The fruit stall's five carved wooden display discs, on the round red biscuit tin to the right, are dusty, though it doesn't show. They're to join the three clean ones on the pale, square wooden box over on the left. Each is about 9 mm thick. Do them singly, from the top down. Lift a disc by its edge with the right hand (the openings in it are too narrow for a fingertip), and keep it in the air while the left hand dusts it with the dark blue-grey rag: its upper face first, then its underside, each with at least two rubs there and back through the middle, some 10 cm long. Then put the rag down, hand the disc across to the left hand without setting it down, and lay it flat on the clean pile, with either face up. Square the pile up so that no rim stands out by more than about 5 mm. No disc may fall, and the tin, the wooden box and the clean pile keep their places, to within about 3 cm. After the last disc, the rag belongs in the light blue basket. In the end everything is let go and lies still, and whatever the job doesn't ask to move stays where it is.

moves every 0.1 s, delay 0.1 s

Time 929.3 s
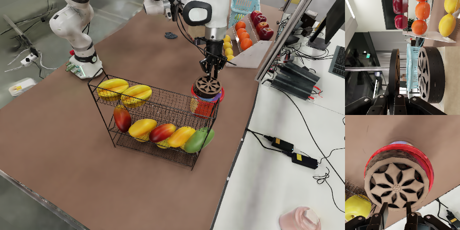C554 R557656417512594469593501536032e435569468 L548657606596500527500600501010e504570662

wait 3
R503502488 L501512498
R507504476 L502525496
R511506466 L502535496
R514509459 L501542496
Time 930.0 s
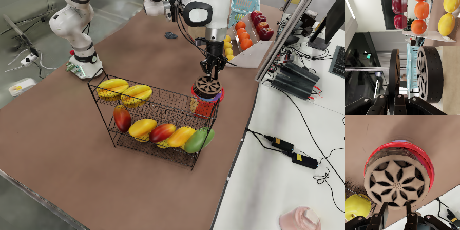C554 R558656413511594469593501536032e436571466 L548660607596499527500600503010e504572660

R513508469 L500535496
R514509473 L499527495497500501490
R513508477 L499519494496500502490
R513506478 L499514494496500502490
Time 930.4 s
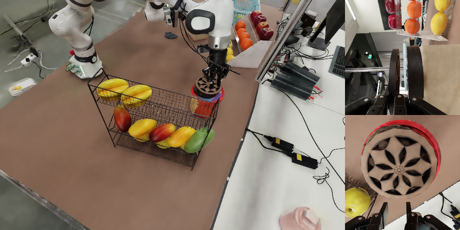C554 R560659404511594469593501536032e439576462 L548668607596498527501600504010e505577656

R510504483 L499511495496500502490
R509505484 L499509496496500502490
R508507487 L499509497496500502490
R507507488 L499508497496500502490
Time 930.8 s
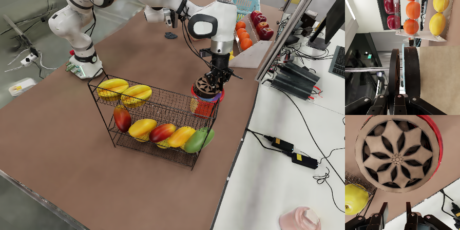C554 R562660400511594469593501536032e442580460 L548669606596498527501600504010e505578655

R506507489 L499508497496500502490
R506507489 L500508497497500502490
R505506489 L500508498497500501490
R505506489 L500506499
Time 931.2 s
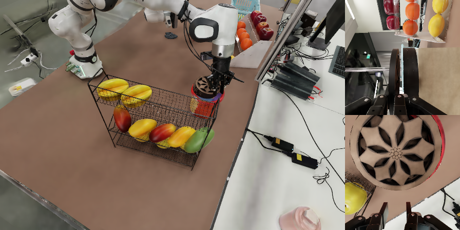C554 R564662397511594469593501536032e443582459 L548670606596499527500600501010e505578655

R504505491 L500504500
R504503494
R503501496
R502500497
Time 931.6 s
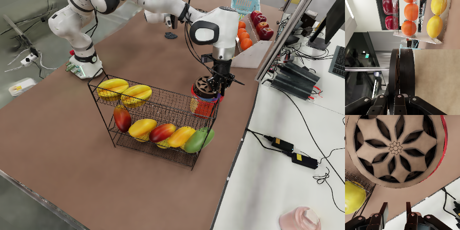C554 R564664396512594469593500536032e444584458 L548671605596500527500600500010e505578655

R501500498
R501500498
hold
hold
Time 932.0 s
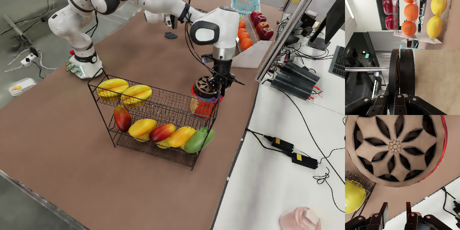C554 R564663395512594469593500536032e445584458 L548671605596500527500600500010e505578655

hold
hold
hold
hold
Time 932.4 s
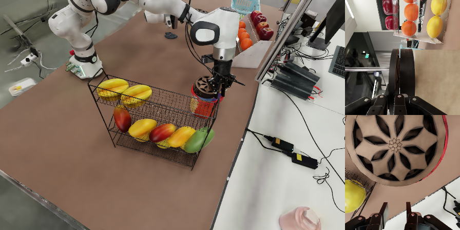C554 R565664395511594469593501536032e445585458 L548671605596500527500600500010e505578655

hold
hold
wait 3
L500499501501500501522
L500499501501500501522
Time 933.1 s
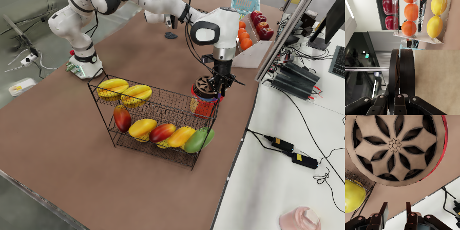C554 R565663395511594468593501536032e445585458 L548671605596500527500600500010e505578655

L500499501501500501522
L500499501501500501513
hold
hold
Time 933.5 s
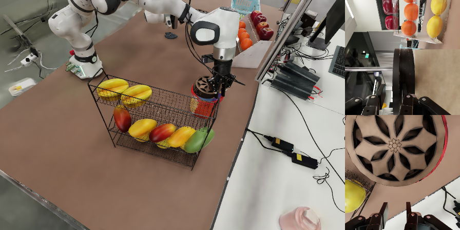C554 R565663395511594468593501536032e445585458 L548671606596500527500600500032e505578655

hold
hold
hold
hold
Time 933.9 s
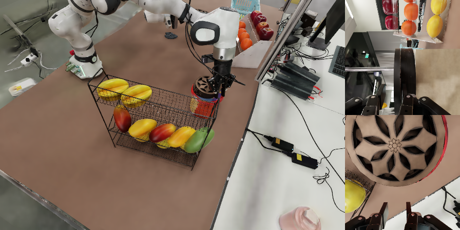C554 R565663395511594468593501536032e445585458 L548670605596500527500600501032e504578655

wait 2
R499505503 L489502497499500503500
R498510507 L479501494498500506500
R497513510 L472501492496500513500
R496514512 L469500490494500519500
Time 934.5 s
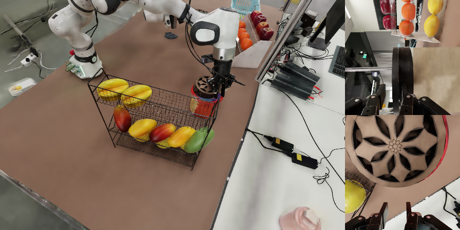C554 R564665396511594469593502537032e445585458 L544672605596505527494600500032e504576657

R497510511 L476498490493500523500
R498506509 L485497492492500525500
R499502506498501498500 L496496497494499518467
R499500504498501497500 L503497502497499510467
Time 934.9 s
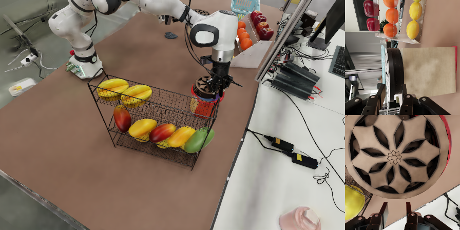C554 R564668398510595470593502537032e445585459 L537671602592529525472596493030e505570662

R499498503498501497500 L505500504499499504470
R498497502498501498500 L502505504500500502480
R497497501 L500506503500500501491
R497497501 L500504502
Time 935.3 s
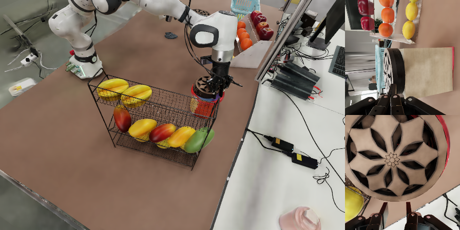C554 R564668399510595470593502537032e445584459 L538671602591532525469595492000e506567665

R497497501 L501502501
R496499500 L501502500
R497500499
R498501499
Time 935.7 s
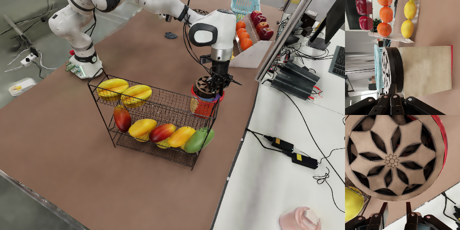C554 R563667399511594469593501536032e444583459 L538671603591533525468594492000e507567666

R499501499
hold
L504503501498500507500
L509504502496500515500
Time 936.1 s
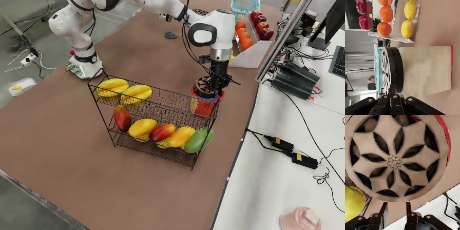C554 R563668399511594468593501536032e444582460 L538672603591534525467594491000e508566667

R501500500 L516502506495500521500
L522496509495500523500
R500500503 L523490511497501516500
R499500507 L520488512498502509500
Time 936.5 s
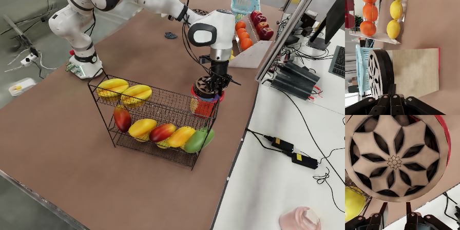C554 R563668399511594468593501536032e444582460 L543675602581554524449584484000e511561673

R497500510 L514491511500502504500
R495500513 L509496510501502502500
R493500513 L507497508502502501500
R492500514 L507497506502502501500
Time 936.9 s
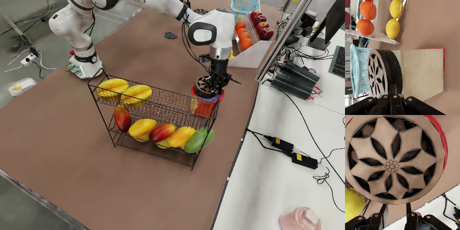C554 R563668402511594468593501536032e443581461 L547673605580556522447583483000e512558679

R492500514 L506496504502502501500
R491500514 L505495502
R492500514 L504495501
R492500514 L503495501
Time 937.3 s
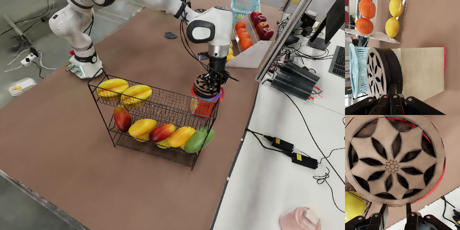C554 R561668406511594468593501536032e442578462 L547674605579556522446583483000e512557679

R492500513 L503495501
R492500513 L503495501
R493500511 L503496501
R494500509 L502498501
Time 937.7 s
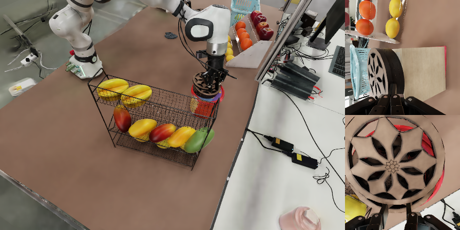C554 R560668409511594468593501536032e440576464 L548672606580556522446583485000e512557680

R495500507
R497500505
R498499502
R500497499
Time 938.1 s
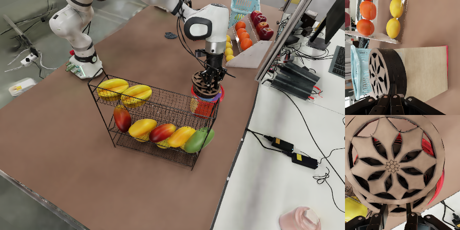C554 R559668411511594468593501536032e439575465 L548672606580556522446583485000e512556681

R499488502
R498482504
R497477506
R496481507
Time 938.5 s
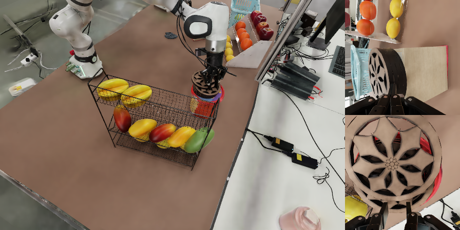C554 R560664411513594467593500536032e439574465 L548672606580556522446583485000e512556681

R493485510
R492490511
R491493512
R491494512
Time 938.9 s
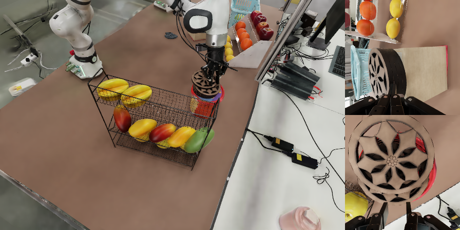C554 R559660412513593467593500536032e437572466 L548672606580556522446583486000e512556681

R491494512
R491494512
R491494511
R492495509
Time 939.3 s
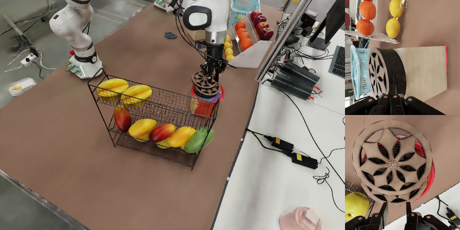C554 R558658414513593467593500537032e436570467 L548672606580556522445583485000e512556681

R493497507
R494499506
R494500505
R495500505
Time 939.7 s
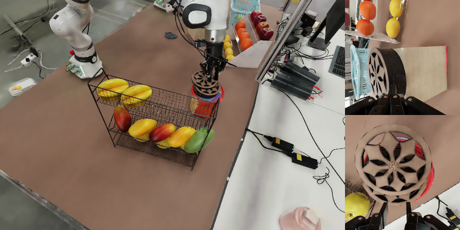C554 R558657415513594467593500536032e435569468 L548672606580556522445583485000e512556681

R496500504
R498499502
hold
hold
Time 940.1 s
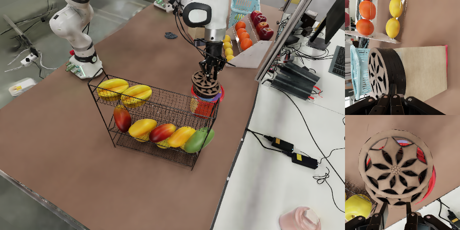C554 R557657417511594467593502536032e435569468 L548673606580556522445583486000e512556681

hold
hold
hold
hold
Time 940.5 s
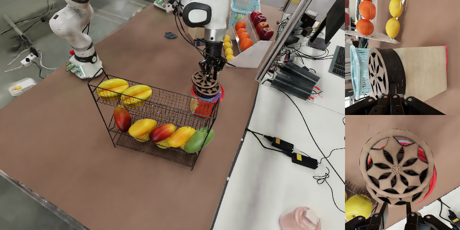C554 R556657416511594468593501536032e435569468 L548673606580556522445583485000e512556681

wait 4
R499501506496494503500 L489499498499498501500
R496501511491488507500 L478499495498497503500
R494502516486483511500 L469501494495493506540
R491503519484480513500 L464502494492489509540
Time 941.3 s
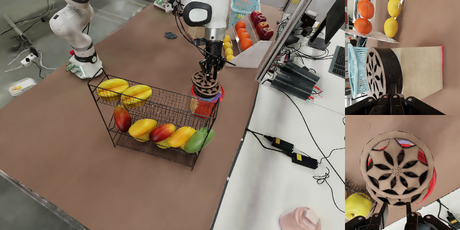C554 R556657418510593464590507542032e435569469 L543673605577560523443580481002e511557680

R489502520483479514500 L464505496490487511540
R486501518482479514500 L466508497489486513540
R485499515482479514500 L468512499488486514540
R484498515482479515500 L469515500487486514540
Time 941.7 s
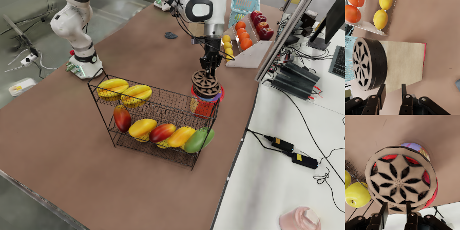C554 R555659425506587451579525556032e436569473 L532676604566571527438570466041e511557680

R484498514482479515500 L471516503487486514540
R484497514482479515500 L473515505487486514535
R485497514482478514500 L474515508487486514525
R485497515482478514500 L475516511486486513516
